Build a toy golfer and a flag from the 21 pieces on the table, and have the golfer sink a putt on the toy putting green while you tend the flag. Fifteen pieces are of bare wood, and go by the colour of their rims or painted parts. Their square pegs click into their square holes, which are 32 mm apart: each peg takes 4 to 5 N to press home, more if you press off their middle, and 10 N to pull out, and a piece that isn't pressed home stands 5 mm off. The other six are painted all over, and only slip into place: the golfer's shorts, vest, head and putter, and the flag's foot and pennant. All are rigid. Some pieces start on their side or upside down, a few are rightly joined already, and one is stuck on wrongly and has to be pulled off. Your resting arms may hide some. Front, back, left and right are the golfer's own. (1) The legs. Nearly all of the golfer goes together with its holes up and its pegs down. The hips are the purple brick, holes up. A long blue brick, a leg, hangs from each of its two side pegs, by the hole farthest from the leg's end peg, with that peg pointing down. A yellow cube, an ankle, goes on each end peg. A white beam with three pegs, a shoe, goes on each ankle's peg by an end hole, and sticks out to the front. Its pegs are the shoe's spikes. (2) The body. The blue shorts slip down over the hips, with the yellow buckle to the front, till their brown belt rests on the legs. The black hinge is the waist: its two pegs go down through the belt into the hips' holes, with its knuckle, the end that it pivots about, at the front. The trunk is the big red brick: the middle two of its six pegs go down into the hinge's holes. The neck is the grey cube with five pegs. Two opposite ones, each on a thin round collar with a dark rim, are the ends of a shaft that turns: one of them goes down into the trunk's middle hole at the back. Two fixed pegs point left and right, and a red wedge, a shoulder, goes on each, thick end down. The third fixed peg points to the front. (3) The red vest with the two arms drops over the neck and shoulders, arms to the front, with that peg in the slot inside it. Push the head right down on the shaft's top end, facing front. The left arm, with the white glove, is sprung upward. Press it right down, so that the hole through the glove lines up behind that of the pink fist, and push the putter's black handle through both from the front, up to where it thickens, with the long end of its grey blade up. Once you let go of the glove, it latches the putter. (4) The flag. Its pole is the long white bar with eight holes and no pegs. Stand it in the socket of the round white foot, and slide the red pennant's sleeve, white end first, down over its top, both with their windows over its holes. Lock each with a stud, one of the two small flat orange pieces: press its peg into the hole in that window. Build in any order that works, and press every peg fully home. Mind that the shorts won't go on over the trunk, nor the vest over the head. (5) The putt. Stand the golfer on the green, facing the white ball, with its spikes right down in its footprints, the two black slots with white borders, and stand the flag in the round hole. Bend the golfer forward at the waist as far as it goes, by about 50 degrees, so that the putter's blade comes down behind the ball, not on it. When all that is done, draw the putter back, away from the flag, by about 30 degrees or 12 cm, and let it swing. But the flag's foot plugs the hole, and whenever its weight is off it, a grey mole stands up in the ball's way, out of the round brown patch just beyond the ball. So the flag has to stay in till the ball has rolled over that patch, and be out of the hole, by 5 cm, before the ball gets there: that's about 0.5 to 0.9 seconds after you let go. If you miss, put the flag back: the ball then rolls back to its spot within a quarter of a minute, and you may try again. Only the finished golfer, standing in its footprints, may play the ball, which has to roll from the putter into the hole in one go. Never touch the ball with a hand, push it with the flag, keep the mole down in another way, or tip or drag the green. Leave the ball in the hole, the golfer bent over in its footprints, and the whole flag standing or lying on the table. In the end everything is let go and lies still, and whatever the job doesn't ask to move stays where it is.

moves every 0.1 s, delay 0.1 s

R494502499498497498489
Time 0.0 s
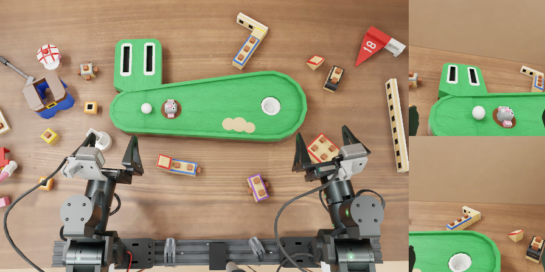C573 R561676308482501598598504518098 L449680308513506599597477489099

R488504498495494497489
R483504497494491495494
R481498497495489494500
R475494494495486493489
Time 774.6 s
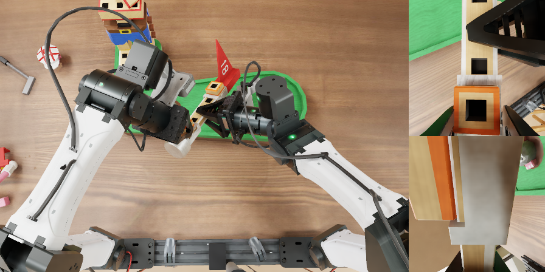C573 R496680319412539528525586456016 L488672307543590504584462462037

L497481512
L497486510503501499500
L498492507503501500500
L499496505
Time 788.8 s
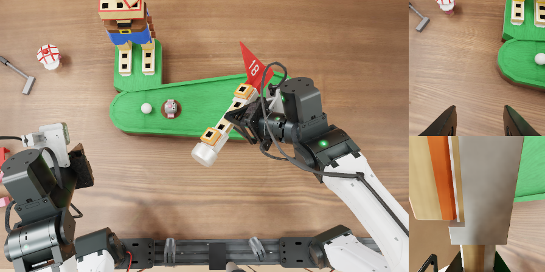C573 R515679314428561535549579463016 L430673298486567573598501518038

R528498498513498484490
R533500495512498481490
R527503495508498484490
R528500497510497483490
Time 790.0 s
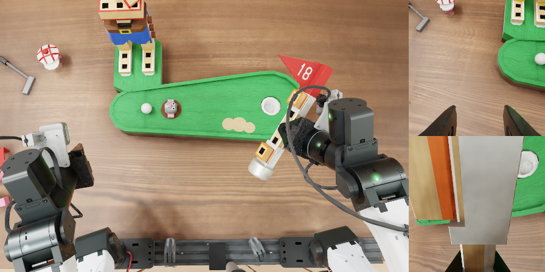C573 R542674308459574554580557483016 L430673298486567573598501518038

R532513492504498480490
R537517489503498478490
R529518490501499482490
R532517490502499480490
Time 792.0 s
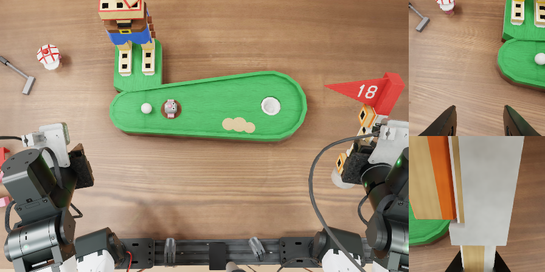C573 R578667300508562578599503488016 L430673298486567573598501518038

R498521501494497500490
R498521501494497500490
R498520501494498501490
R498520500494498501490
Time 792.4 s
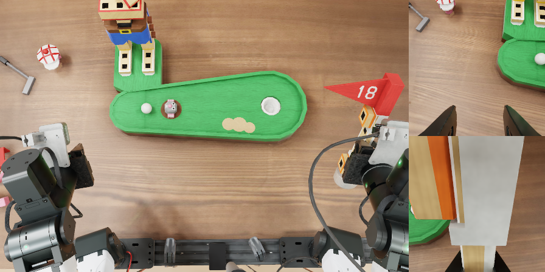C573 R578667300509562578599501489016 L430673298486567573598501518038

R498519501494498501490
R498519501494498501490
R498519501494498501490
R498520501494498501490
R498520501494498501490
R498516501495498501490
R499514501495499501490
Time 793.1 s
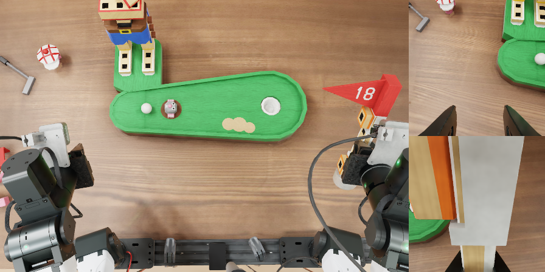C573 R578669300508563577599500489016 L430673298486567573598501518038

R499514501495499501490
R499514501495499501490
R499514501495499501490
R499514501495499501490
R499514501495499501490
R499512501496499501490
R499507500
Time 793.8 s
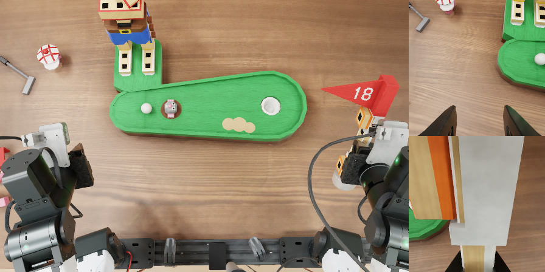C573 R578671300508565575599501489016 L430673298486567573598501518038

R499503500
hold
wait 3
R491504512503499500490
R482506524507499499490
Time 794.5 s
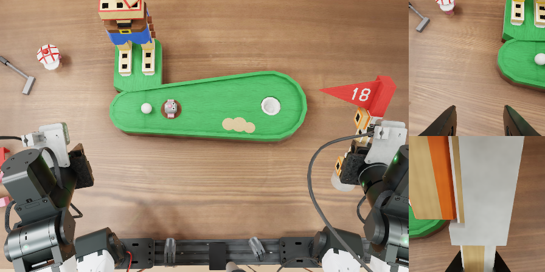C573 R577672301507564576600500491016 L430673298486567573598501518038

R482507524507501500490
R484509522507505501490
R485506525510507500490
R487504522509506500490
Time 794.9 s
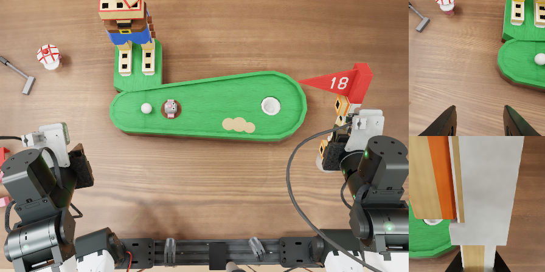C573 R567673312500554584600501499016 L430673298486567573598501518038

R488504521509507500490
R486501524512507500490
R489500518509506500490
R491503517508506500490
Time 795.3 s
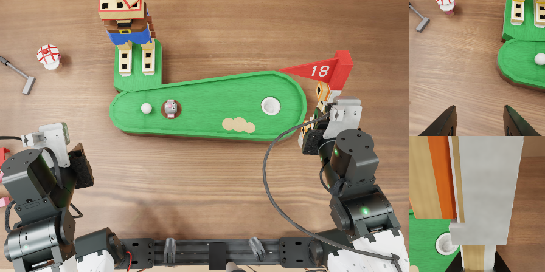C573 R559674321499543590600502500016 L430673298486567573598501518038

R488501521510506500490
R483498524513504499490
R483502523511504498490
R485504522510504498490
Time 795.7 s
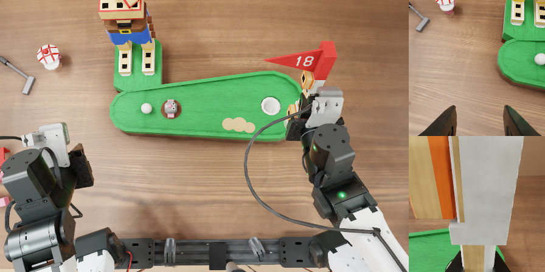C573 R553674329499531595600503500016 L430673298486567573598501518038

R485503522510504498490
R485503521510503498490
R487504518508503497490
R493505511505503497490
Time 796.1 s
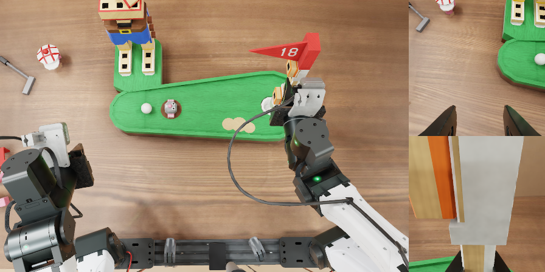C573 R546674337498517599600504501016 L430673298486567573598501518038

R496508507503503497490
R497508505503503498490
R497510504502503499490
R499511501500503499490
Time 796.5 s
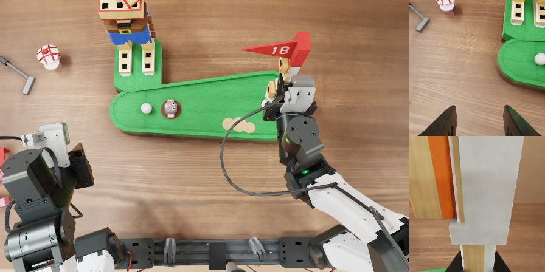C573 R543677341499512599600502501016 L430673298486567573598501518038

R501509499
R502507498
R502507498
R502508498
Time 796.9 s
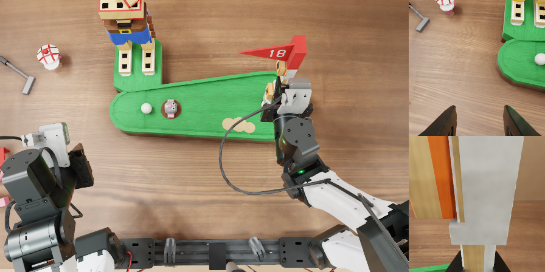C573 R543680341499512599600502500016 L430673298486567573598501518038

R501506498
R501503499
hold
R501498499
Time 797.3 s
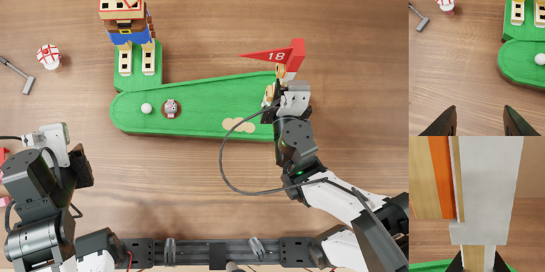C573 R543682341499512599600502500016 L430673298486567573598501518038

R501498499
R501498499
R501498499
R501498499
R501498499
R501498499
hold
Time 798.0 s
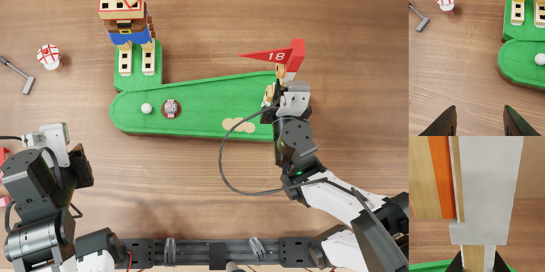C573 R543682341501512599600501499016 L430673298486567573598501518038

hold
hold
hold
hold
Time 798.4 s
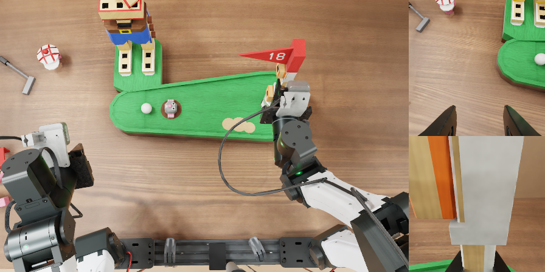C573 R544682341501512599600501498016 L430673298486567573598501518038

R500503500
R500505501499500500490
R500509501
R500511501
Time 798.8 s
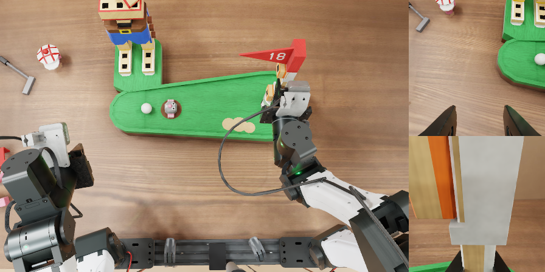C573 R543682341501511599600502498016 L430673298486567573598501518038

R500512501497500499490
R500512501497500499490
R501508501
R501506501
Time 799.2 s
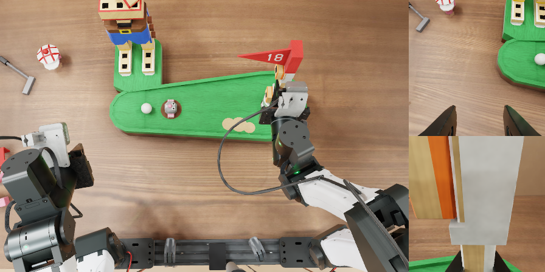C573 R543685341502514599600500498016 L430673298486567573598501518038

R501503500
R501503500
R501503500
R501503500
R501503500
R501503500
R501502500
hold
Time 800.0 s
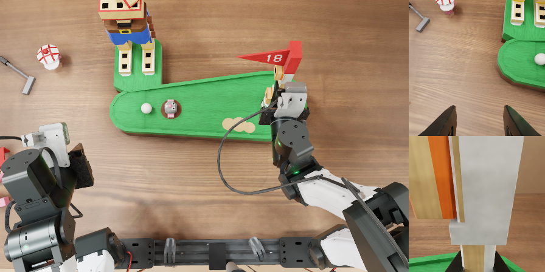C573 R543686341502514599600500498016 L430673298486567573598501518038

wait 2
R500504500500500501509
R500507500
R500507500
R500508499500500500500
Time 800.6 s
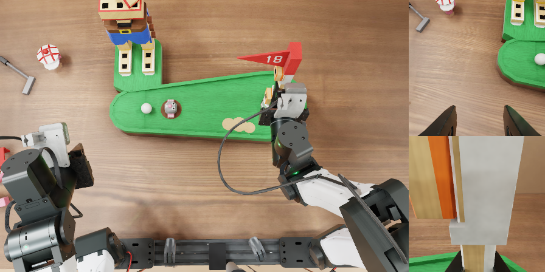C573 R543687341502514599600500498016 L430673298486567573598501518038

R499506499
R500506499
R500508499
R500509499500500500500
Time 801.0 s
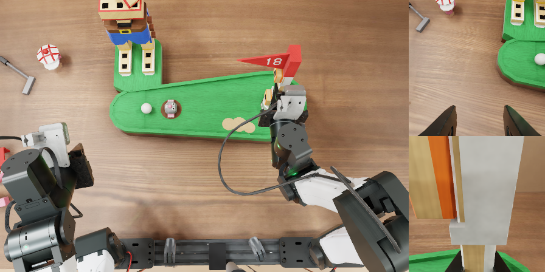C573 R543688341502512599600501498016 L430673298486567573598501518038

R500510499
R500511498499500499500
R500513497
R500513498
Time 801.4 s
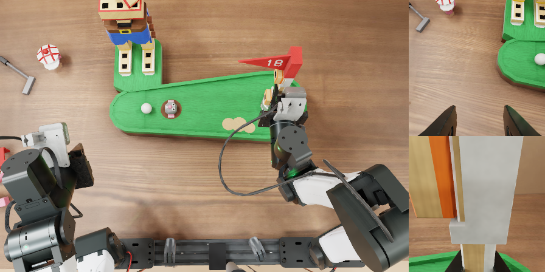C573 R544689341502509600600503498016 L430673298486567573598501518038

R500513498497500497500
R499512498497500497500
R499510498497500498500
R499507498498500498500
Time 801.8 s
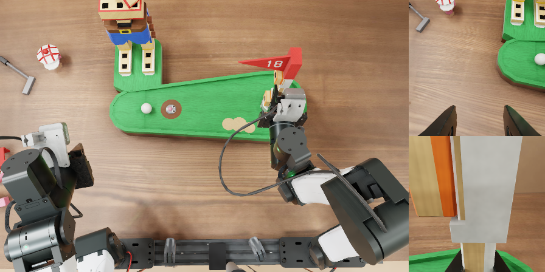C573 R544690341502510600600502498016 L430673298486567573598501518038

R500507498
R500507498
R500507498498500498500
R500506498498500498500
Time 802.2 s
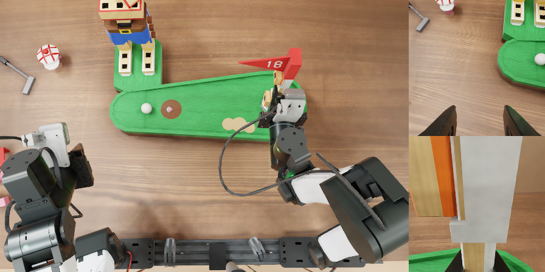C573 R544691341502510600600502498016 L430673298486567573598501518038

R500506498498500498500
R500506498498500498500
R500506498498500498500
R500506498498500498500
R499506498
R500505499
R500504499
